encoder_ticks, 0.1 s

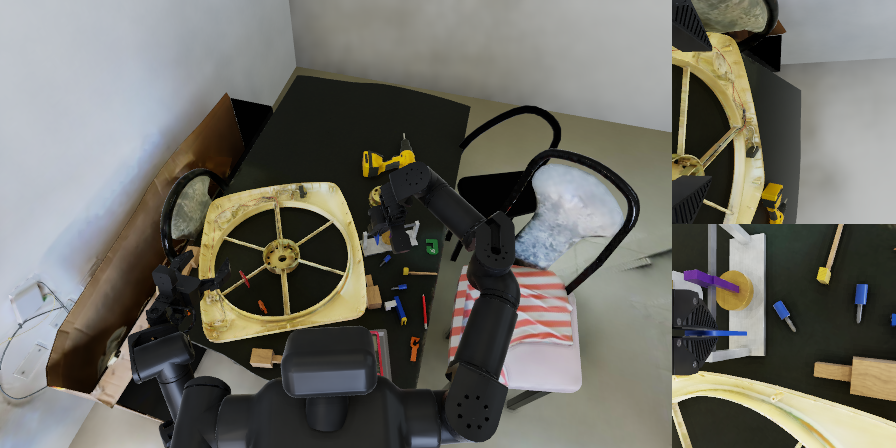R joints -99 -33 96 -62 33 -65 56, 579 -164 149, 29 5 -96, -19 98 -1, 5. L joints 4 13 34 -143 9 63 -43, 481 329 220, 92 -28 -27, -29 -96 2, 108. Camera -105 -22 1185, 57 -1 -82, -4 -100 -2
925,1676,3146,1348,2419,1308,2691,5,2091,2192,2430,416,2147,2763,1556,108

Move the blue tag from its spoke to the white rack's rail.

933,1672,3145,1339,2429,1320,2684,0,2091,2192,2430,416,2147,2763,1556,108
